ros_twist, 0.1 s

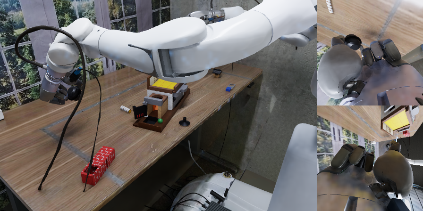R 531 -192 289, 13 63 -77, -94 -16 -29, 67, tips -78 -122 231, -78 -204 231, -38 -144 129, -10 -143 128, 2 -156 117. L 646 398 169, -5 -65 -76, 59 59 -55, 55, tips -71 132 224, -71 200 225, -30 148 125, -9 148 127, 6 160 114. Camera -58 863 550, 51 -71 -48, -81 -58 0

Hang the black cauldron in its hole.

right_twist: {linear: {x: 0.041, y: 0.097, z: 0.049}, angular: {x: 0.40, y: -0.04, z: -0.05}}
right_gripper: {position: 0.064}
right_thumb: {thumb_x: 0.000, thumb_y: 0.000, thumb_z: 0.000}
right_index: {index_x: 0.000, index_y: 0.000, index_z: 0.000}
right_middle: {middle_x: 0.000, middle_y: 0.000, middle_z: 0.000}
right_ring: {ring_x: 0.000, ring_y: 0.000, ring_z: 0.000}
right_little: {little_x: 0.000, little_y: 0.000, little_z: 0.000}
left_twist: {linear: {x: -0.013, y: -0.134, z: 0.046}, angular: {x: -0.42, y: -0.01, z: -0.05}}
left_gripper: {position: 0.040}
left_thumb: {thumb_x: 0.000, thumb_y: 0.000, thumb_z: 0.000}
left_index: {index_x: 0.000, index_y: 0.000, index_z: 0.000}
left_middle: {middle_x: 0.000, middle_y: 0.000, middle_z: 0.000}
left_ring: {ring_x: 0.000, ring_y: 0.000, ring_z: 0.000}
left_little: {little_x: 0.000, little_y: 0.000, little_z: 0.000}
